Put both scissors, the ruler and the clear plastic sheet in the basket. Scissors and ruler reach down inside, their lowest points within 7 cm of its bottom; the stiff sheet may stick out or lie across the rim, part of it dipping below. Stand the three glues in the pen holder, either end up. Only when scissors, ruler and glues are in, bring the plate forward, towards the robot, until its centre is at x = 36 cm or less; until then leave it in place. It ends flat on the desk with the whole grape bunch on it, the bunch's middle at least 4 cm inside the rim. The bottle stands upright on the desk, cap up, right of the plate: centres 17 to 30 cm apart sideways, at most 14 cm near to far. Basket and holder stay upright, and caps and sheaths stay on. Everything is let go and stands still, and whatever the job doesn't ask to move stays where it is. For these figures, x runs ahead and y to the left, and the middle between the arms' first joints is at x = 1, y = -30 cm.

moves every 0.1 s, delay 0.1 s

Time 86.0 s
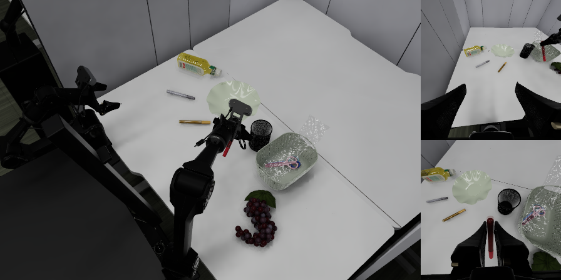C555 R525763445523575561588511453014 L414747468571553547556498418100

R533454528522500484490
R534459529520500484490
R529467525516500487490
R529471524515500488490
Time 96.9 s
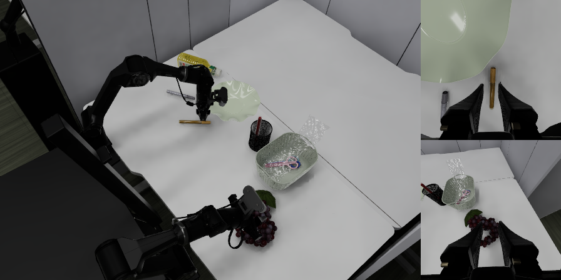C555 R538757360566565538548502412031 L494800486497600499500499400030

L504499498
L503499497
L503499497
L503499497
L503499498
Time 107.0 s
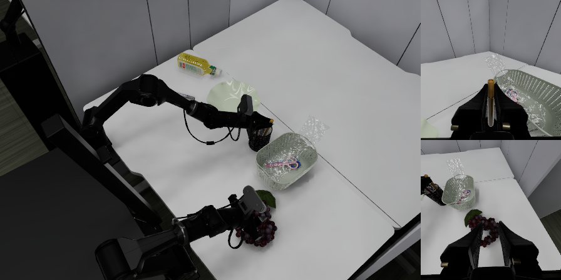C555 R538757360566565538548502412031 L557771457598518503503502400013

L497515500500500503521
L497515500500500503515
L497516499500501504500
L498514500500501503500
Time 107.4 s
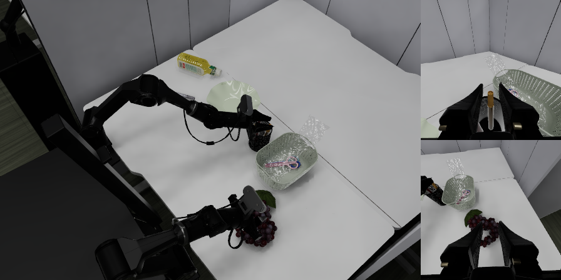C555 R538757360566565538548502412031 L557772457598518503503502400032

L498510500
L499505500
hold
hold
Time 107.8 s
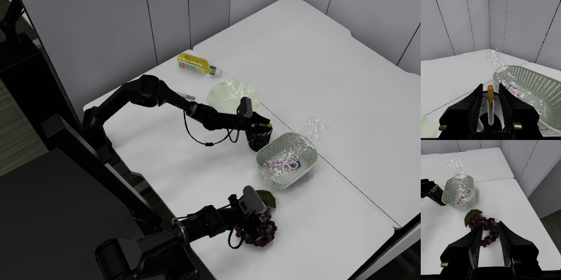C555 R538757360566565538548502412031 L557775457598520503502502400032

hold
hold
L486497502501499502500
L471494504502499504500
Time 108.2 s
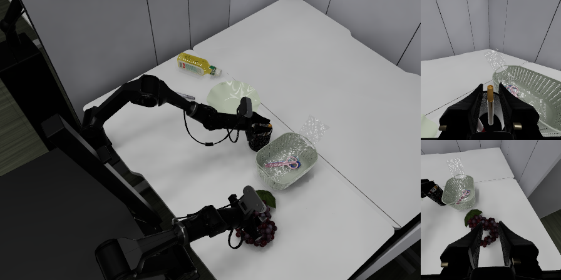C555 R538757360566565538548502412032 L556776457598521502502502400032

L467490505502499503500
L467488513505499506500
L467490520508498510500
L472494521508498511500
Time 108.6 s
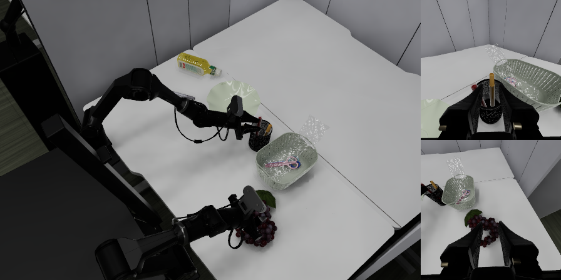C555 R538757360566565538548502412032 L545775458596528503502505400032

L472501524509499515500
L470505527509499518500
L476505520507500515500
L475505521508500516500
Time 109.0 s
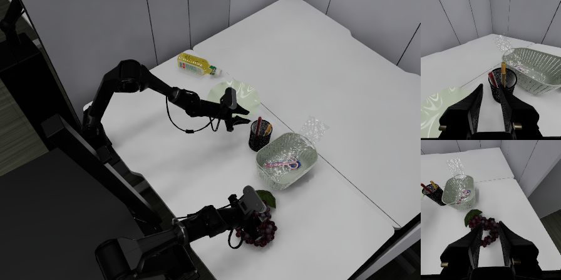C555 R538757360566565538548502412032 L536775467590542508503514401032

L472505525508500517500
L475504520507501515500
L474505522507500517500
L471507525507501518500
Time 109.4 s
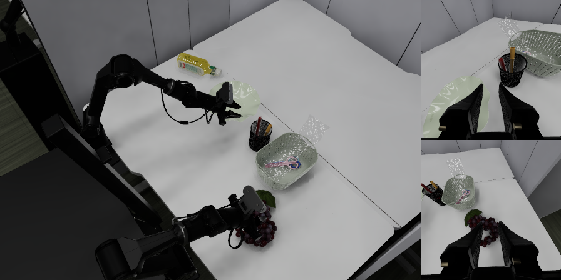C555 R538757360566565538548502412032 L528777475582556512500522402032

L475506521506501516500
L474506521505501516500
L472507524505501518500
L477503520504501515500
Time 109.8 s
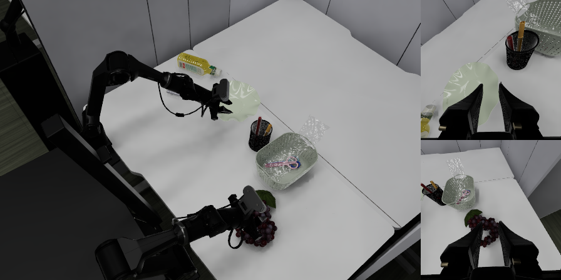C555 R538757360566565538548502412032 L519780482570570516493528404032

L476504522503501516500
L474505525503502517500
L478503520503502515500
L476506521501502516500
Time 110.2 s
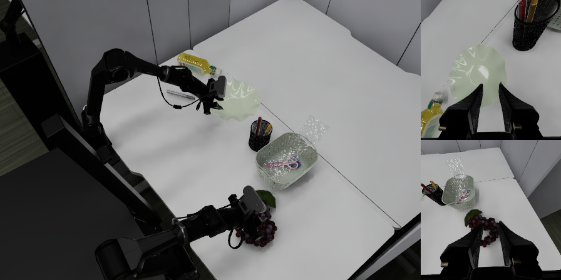C555 R538757360566565538548502412032 L511784490556581518487530405032

L474509524500502518500
L479508519500503516500
L476513520499503518500
L473516521498502520500
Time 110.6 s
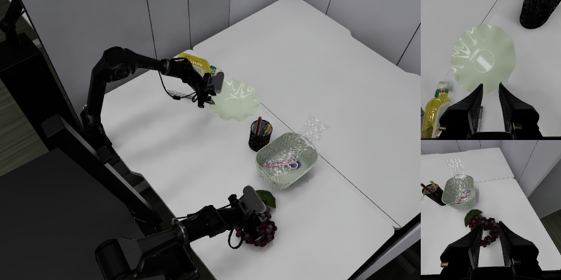C555 R538757360566565538548502412032 L503786498541589518481528406032

L478513516498503517500
L476514518497503518500
L473515521496503519500
L477513517496503516500
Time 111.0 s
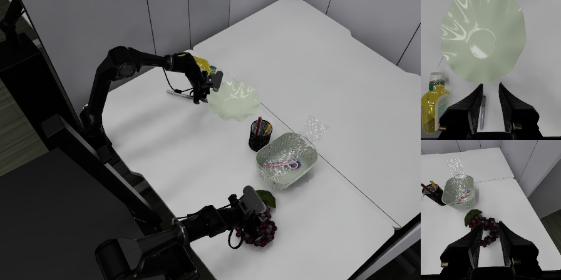C555 R538757360566565538548502412032 L496791504524596515475521406032

L476513517495503516500
L477512517495503515500
L479511515495503515500
L482508510495503512500
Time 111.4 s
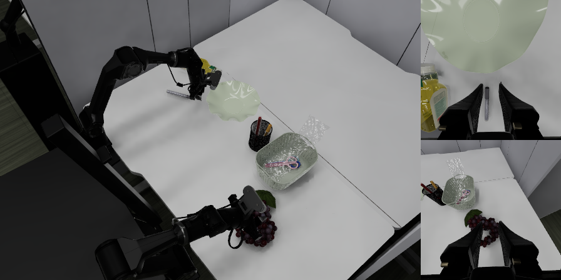C555 R538757360566565538548502412032 L490795510511599511471514405032

L485507508495502510505
L487505507496502508505
L489504506496502507500
L490504505496502507500
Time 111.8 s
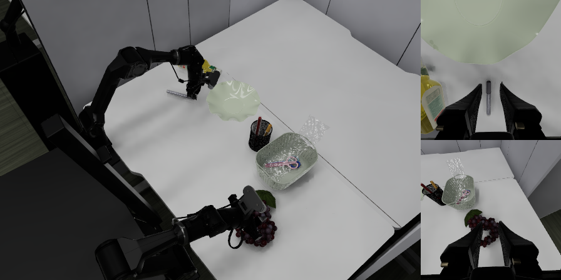C555 R538757360566565538548502412032 L485798515499600506468506405036

L491503504497502506500
L491503503497501506500
L492502503497501505500
L492502504497501505500
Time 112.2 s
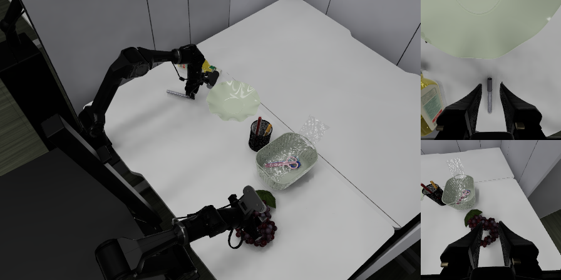C555 R538757360566565538548502412032 L483800517494600504468502405036

L494501502497502504500
L496500500498502503500
L497499498499502502500
L498498498
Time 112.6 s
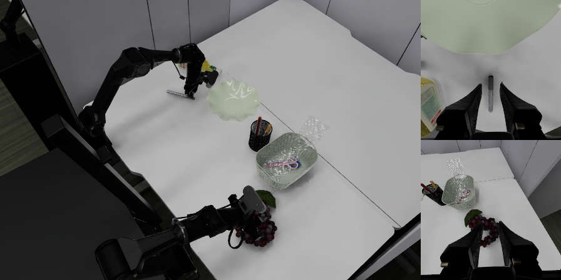C555 R538757360566565538548502412032 L482800518492600503468500405036

L498498498
L498498498
L498498498
hold
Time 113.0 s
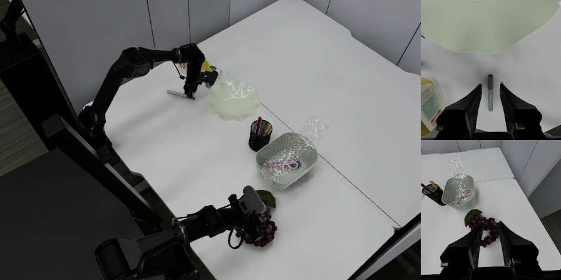C555 R538757360566565538548502412032 L481800518491600502467499406036

hold
hold
hold
L501506500
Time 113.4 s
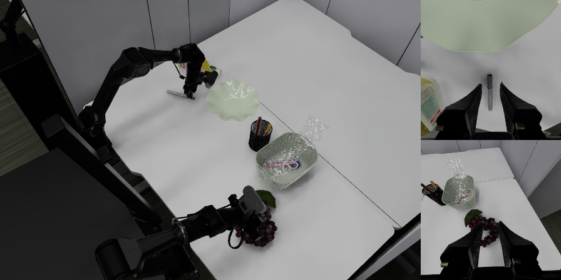C555 R538757360566565538548502412032 L481800518490599502467498406036

L501512501
L501516501
L500515501
L500515501
L499514500
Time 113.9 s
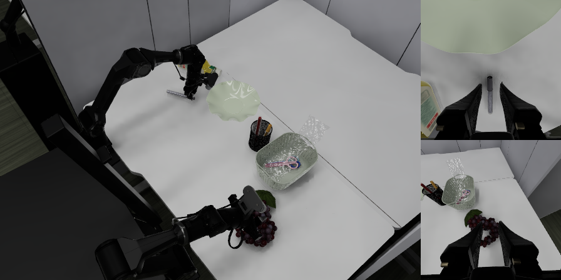C555 R538757360566565538548502412032 L481803518490599502466498406036

L499515500500499500500
L498515500
L498515501
L498515501
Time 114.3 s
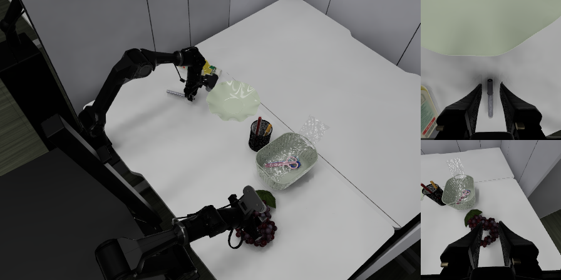C555 R538757360566565538548502412032 L481805518490599502466498406036

L499512500
L499509500
L498507500
L498506501
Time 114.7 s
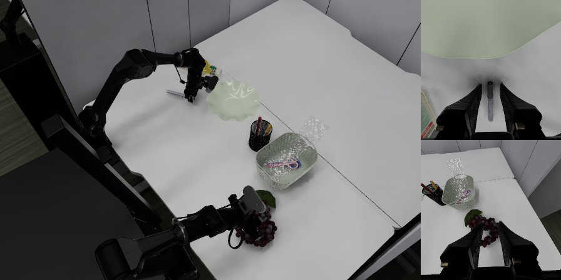C555 R538757360566565538548502412032 L481807518490599502466498406036

L498506500500499500464
L498506500500499500464
L498505500500499500479
L499504500500499500488
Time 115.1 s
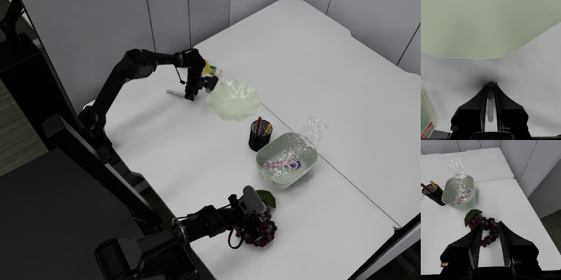C555 R538757360566565538548502412032 L481808518490599502466498406013

L499504499499499500488
L499504499499500501488
L499504499
L499503499
